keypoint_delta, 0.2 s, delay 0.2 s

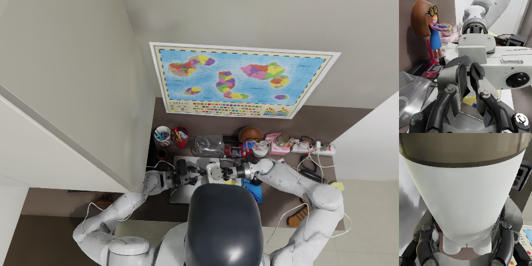R 76 1116 277, -99 9 -14, -9 -100 -1, 76. L 39 1087 284, 98 -9 17, 17 -3 -99, 0. Camera 1277, 1 91 41, 100 -1 0

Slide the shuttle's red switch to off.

R500500499495460499503541500 L501509498501499500501499500
